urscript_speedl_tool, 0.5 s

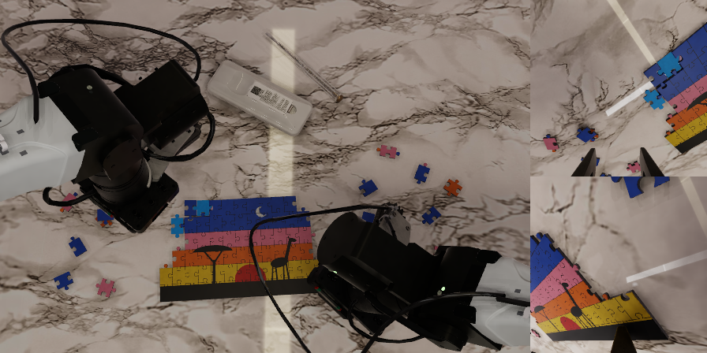R 82 843 152, -44 88 20, 70 47 -55, 0. L -135 797 234, 0 100 -1, 78 -1 -62, 34. Camera 859, 2 95 32, 100 -2 0

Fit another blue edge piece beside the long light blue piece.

speedl(in_tool([0.001, 0.001, 0.000, 0.00, 0.00, 0.00]), a=5) # right
rq_move(255) # right
speedl(in_tool([-0.022, -0.046, 0.023, -0.01, 0.01, -0.67]), a=5) # left
rq_move(176) # left
